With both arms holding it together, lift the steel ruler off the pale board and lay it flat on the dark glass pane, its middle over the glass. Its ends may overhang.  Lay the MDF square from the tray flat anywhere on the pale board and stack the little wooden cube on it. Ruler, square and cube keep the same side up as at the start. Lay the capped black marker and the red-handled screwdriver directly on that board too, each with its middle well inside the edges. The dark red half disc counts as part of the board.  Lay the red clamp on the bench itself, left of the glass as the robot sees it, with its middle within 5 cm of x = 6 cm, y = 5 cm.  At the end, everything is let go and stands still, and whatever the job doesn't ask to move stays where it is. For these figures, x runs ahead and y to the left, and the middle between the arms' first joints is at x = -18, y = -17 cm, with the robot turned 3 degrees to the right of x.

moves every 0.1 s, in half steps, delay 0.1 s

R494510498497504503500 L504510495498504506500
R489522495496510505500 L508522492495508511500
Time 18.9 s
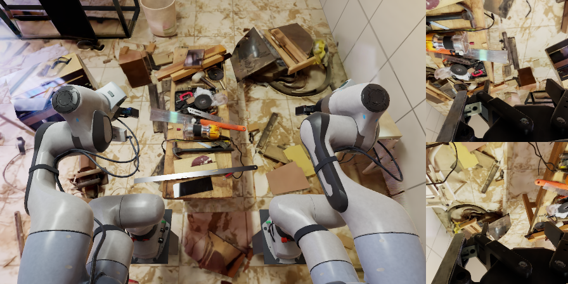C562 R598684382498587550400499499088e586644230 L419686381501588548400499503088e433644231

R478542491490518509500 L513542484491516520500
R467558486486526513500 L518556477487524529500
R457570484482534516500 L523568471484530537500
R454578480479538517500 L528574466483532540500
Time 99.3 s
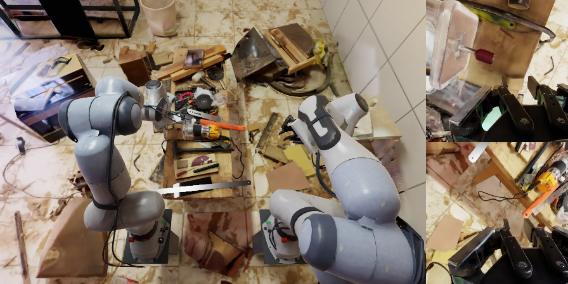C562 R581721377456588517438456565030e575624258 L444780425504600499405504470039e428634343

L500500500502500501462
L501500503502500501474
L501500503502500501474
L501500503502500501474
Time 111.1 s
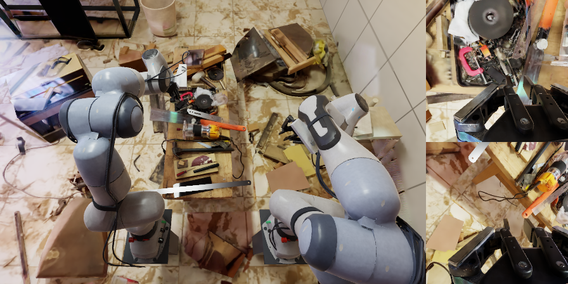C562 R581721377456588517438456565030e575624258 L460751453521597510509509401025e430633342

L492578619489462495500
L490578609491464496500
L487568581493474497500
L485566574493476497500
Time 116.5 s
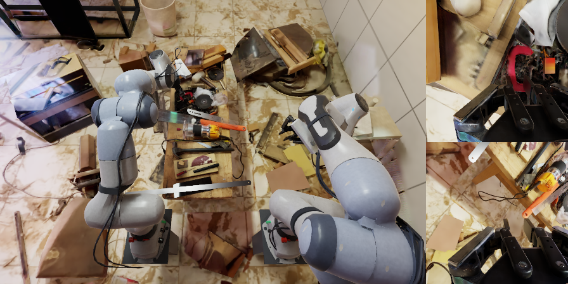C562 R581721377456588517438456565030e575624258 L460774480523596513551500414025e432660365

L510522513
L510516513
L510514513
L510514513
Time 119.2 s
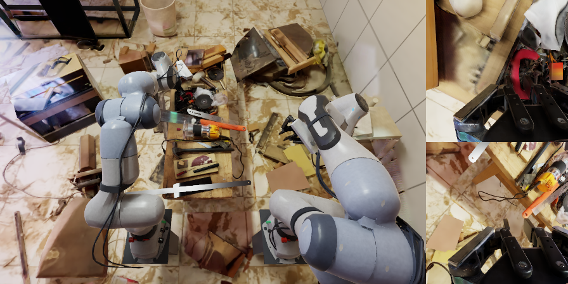C562 R581721377456588517438456565030e575624258 L461778482523596514551500414025e433664367

L499498497500500500476
L497498497500500500477
L497498497500500500477
L497498497500502500477
L497498497
L497498497
L497498497
L497498497
L497498497
L497498497
L497498497
L497498497
L497498497
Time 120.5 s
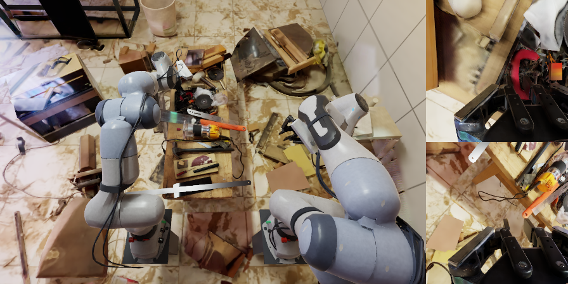C562 R581721377456588517438456565030e575624258 L461777482523596514550500414024e433664367

L497498497
L497498497
hold
hold
hold
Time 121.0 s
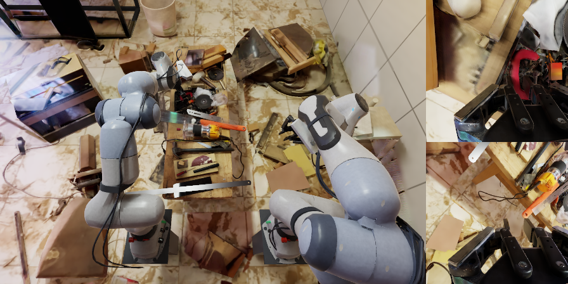C562 R581721377456588517438456565030e575624258 L461777482523596513550500413024e433664366

hold
L503498497
L507496494
L507490494
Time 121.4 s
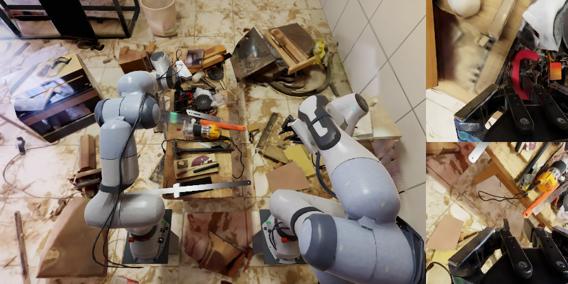C562 R581721377456588517438456565030e575624258 L461777481523596513550500413023e433663366

L507484494
L508464497
L507448499
L505430489500504500490
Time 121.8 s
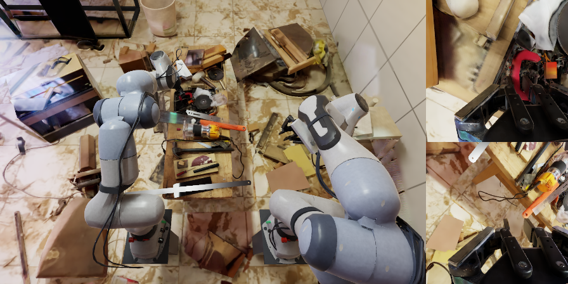C562 R581721377456588517438456565030e575624258 L460774480523596513549500413022e433661365

L505420478499510502490
L502438451498524504490
L500456428498534504490
L504482441499526502490
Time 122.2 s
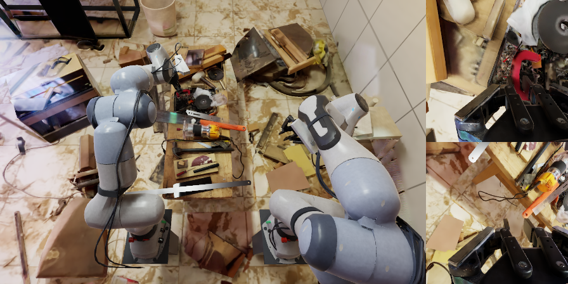C562 R581721377456588517438456565030e575624258 L459763476523597510541500409022e432653361

L501492433499530502490
L499494428500536504490
L503498447501528503490
L499492441501532503490
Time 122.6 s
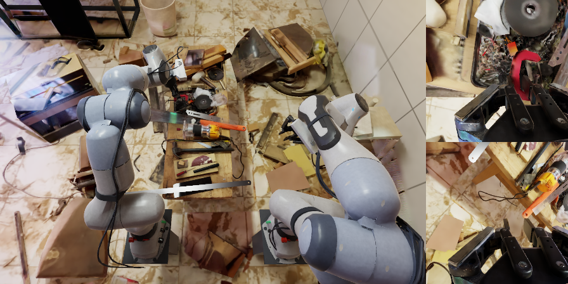C562 R581721377456588517438456565030e575624258 L457761465524597505523499403022e429646355

L497486436501536503490
L499488452501528503490
L496486444501532503490
L494484439501536503490
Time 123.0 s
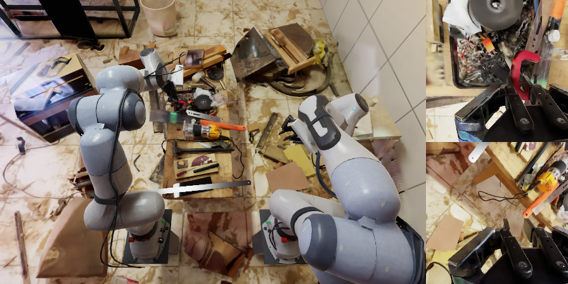C562 R581721377456588517438456565030e575624258 L455760455524597500505498400022e428640350

L499488456501528503490
L496486448501532503490
L495486441502536501490
L498488458504528502490
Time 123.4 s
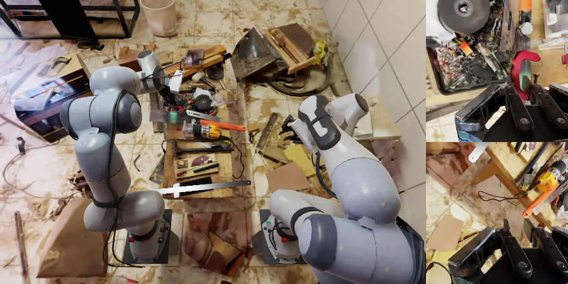C562 R581721377456588517438456565030e575624258 L453758443523597493483497402022e427635344

L496488448504530502490
L495486441504534502490
L499488456502528501490
L499488447502530501490
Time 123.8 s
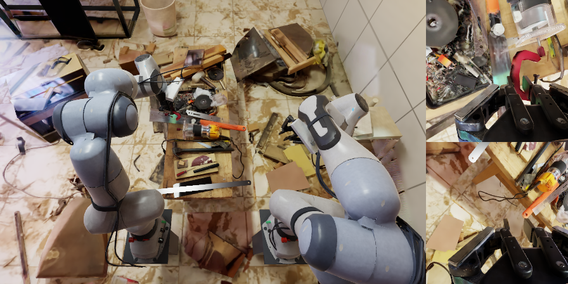C562 R581721377456588517438456565030e575624258 L451757434522597490467497406022e426631339

L499486443503534499490
L502488455504528500490
L503488447504530500490
L504490441504534500490
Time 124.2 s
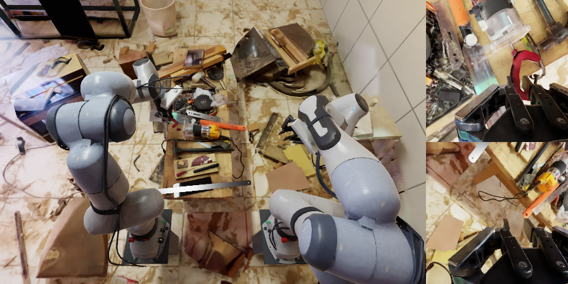C562 R581721377456588517438456565030e575624258 L449757423520597485450497413022e427628334

L507490453505528498490
L506490446505530498490
L507492442505532498490
L511492450505528498490
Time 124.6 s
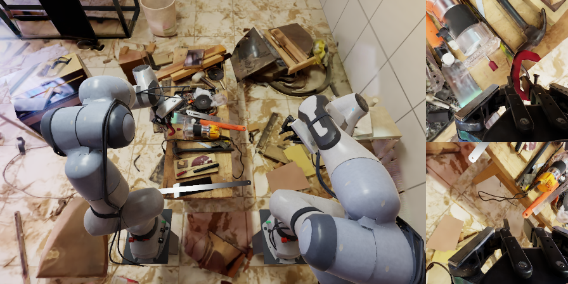C562 R581721377456588517438456565030e575624258 L447758412517597481435496424022e428624327

L513494445505528498490
L515496441506530496490
L514496447508528497490
L514498443508528497490
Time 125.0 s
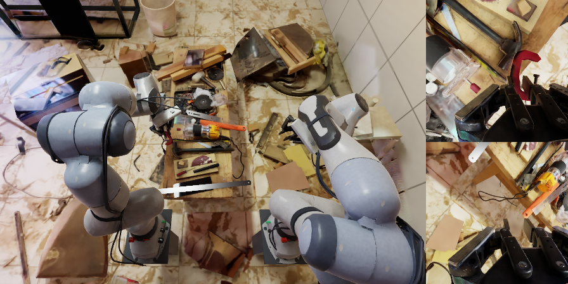C562 R581721377456588517438456565030e575624258 L447759399515596476422496437022e431621321

L514502443509530499490
L515504445511530500490
L517506444511530500490
L520506443512530498490
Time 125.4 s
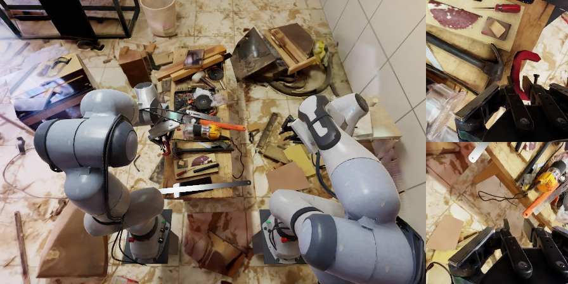C562 R581721377456588517438456565030e575624258 L446762383511595472411496454022e434619313

L522506444512530498490
L523506442512532498490
L523506442511532500490
L524504445511532500490
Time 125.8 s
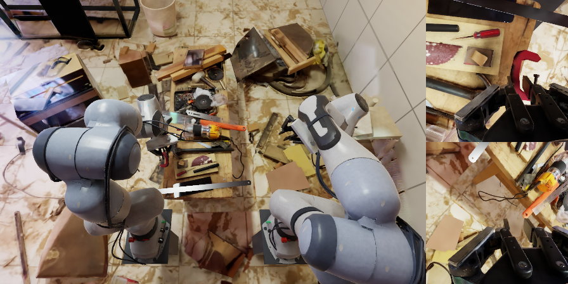C562 R581721377456588517438456565030e575624258 L446765370507595469405497469022e437618306

L524508445512532498490
L525510448512532498490
L524510454512530498490
L523502482512520498490
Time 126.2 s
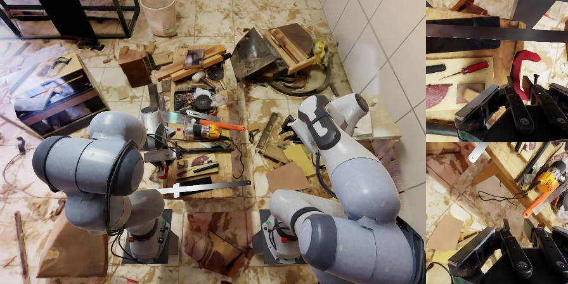C562 R581721377456588517438456565030e575624258 L447768356503594467401498486022e440617299

L523510501513514499490
L524518519513510499490
L526524524512508498490
L529528530510504498490
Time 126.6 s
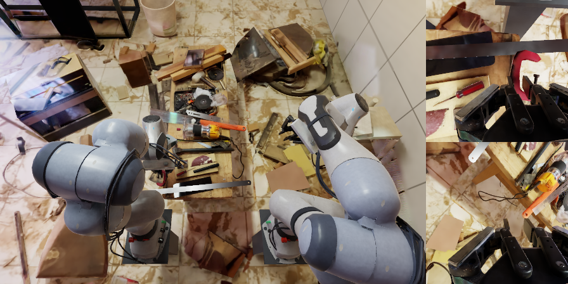C562 R581721377456588517438456565030e575624258 L446771349500595468400498495022e441617295

L533528534508502497490
L535530539508500497490
L535524541506500496490
L534524543506500496490
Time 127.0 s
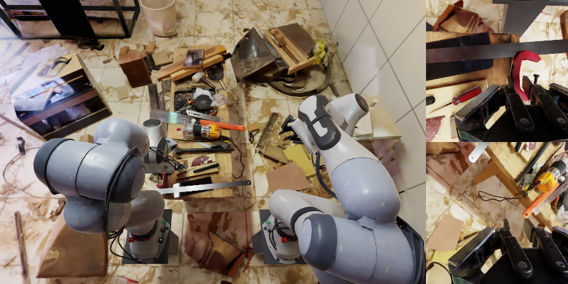C562 R581721377456588517438456565030e575624258 L446774347499595469400498496022e441617297

L532524542505500498490
L531524544507500499490
L529526545507500499490
L529520545507498499490
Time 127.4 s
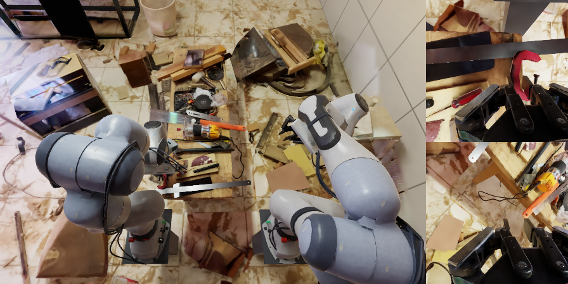C562 R581721377456588517438456565030e575624258 L446776347500595469400499497022e440617301

L527516544
L525510543
L524508545506498501490
L524506545506498501490
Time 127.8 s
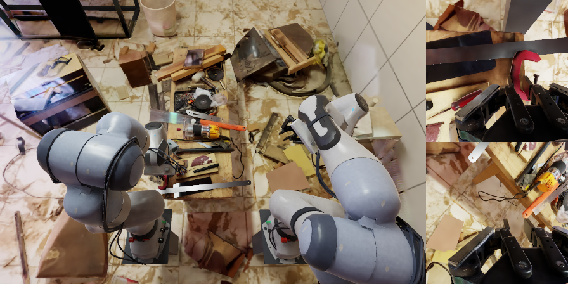C562 R581721377456588517438456565030e575624258 L447778347500595469400499497022e439617303

L524506545506498501490
L525506539
L524506530
L520506515
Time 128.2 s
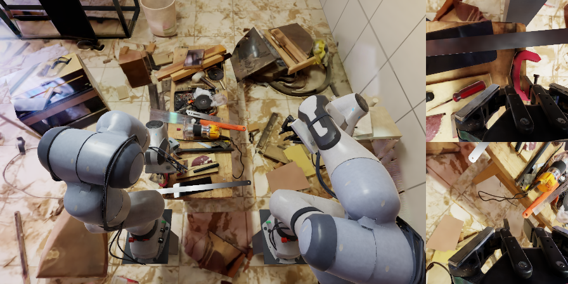C562 R581721377456588517438456565030e575624258 L448778351500596472400499497022e439618305

L513504506
L505502498
L500498496
L495496496
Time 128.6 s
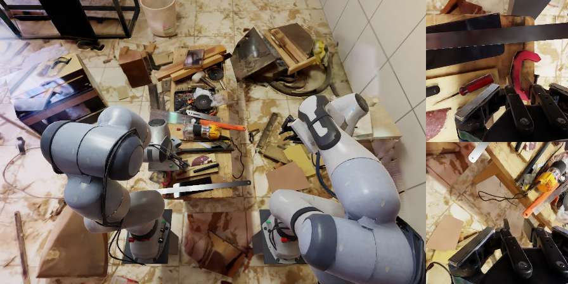C562 R581721377456588517438456565030e575624258 L450779353501596471400500496022e438618309

L494494498
L494494498
L494494498
L494494498
L494494498
L493494497
L493494497
L493496497
L493496495
L495498496
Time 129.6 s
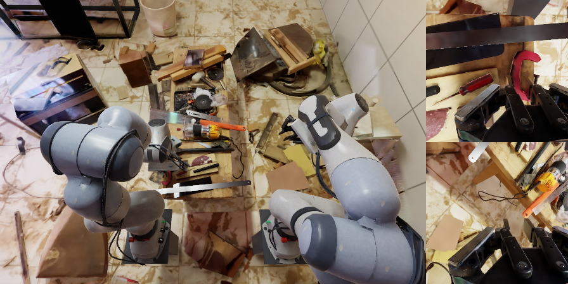C562 R581721377456588517438456565030e575624258 L450779353501596472400499496022e438618309

L497500497
hold
hold
hold
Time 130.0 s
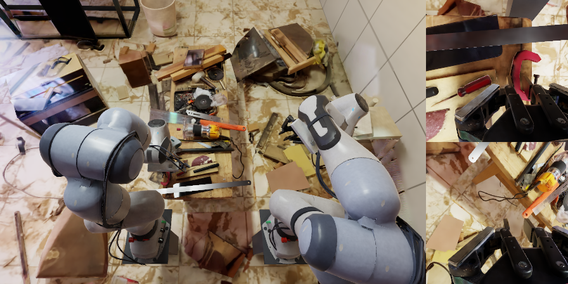C562 R581721377456588517438456565030e575624258 L450779353500596472400499496022e439618308

hold
L504502502
L504504502
L504504500
L506506501
L506506501
L504506502
L504506502
L504506502
L504506502
L504506502
L504506502
L504506502
L504506502
L503506503
L503504503
L503502503
